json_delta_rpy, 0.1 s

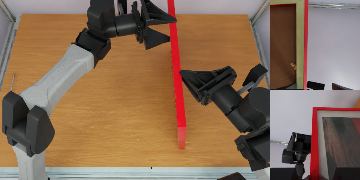R 284 -131 328, 85 51 -11, 1 -22 -97, 18. L 410 -99 354, 22 -98 -1, 2 0 100, 74. Camera 18 5 843, 40 -1 -92, 0 -100 2

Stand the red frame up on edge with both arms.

{"right": {"position": {"x": -0.1, "y": -11.5, "z": 1.3}, "rotation": {"roll": 2.1, "pitch": -0.2, "yaw": -0.2}, "grip": 0.00}, "left": {"position": {"x": 0.2, "y": -10.1, "z": 0.8}}}
